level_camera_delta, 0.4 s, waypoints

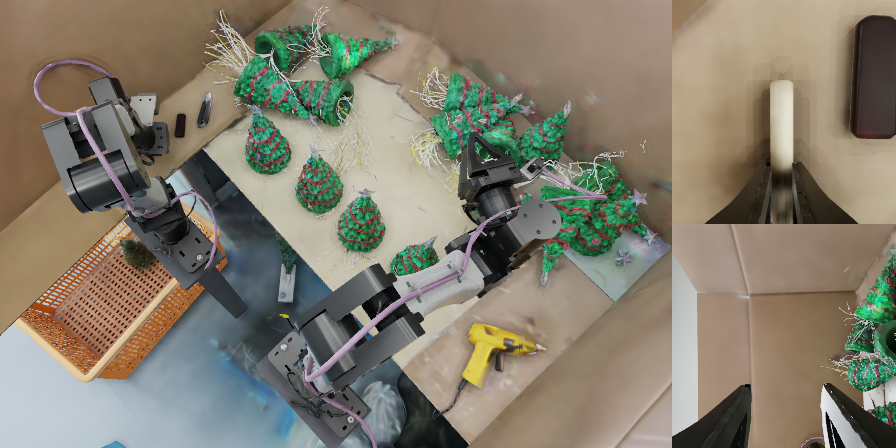R 215 691 397, -26 0 97, -1 100 -1, 36. L -402 970 565, -2 92 40, 100 0 4, 10. Camera 989, 0 93 36, 100 0 0

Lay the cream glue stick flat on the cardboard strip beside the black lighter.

R500500500500500500501 L500500500500500500519
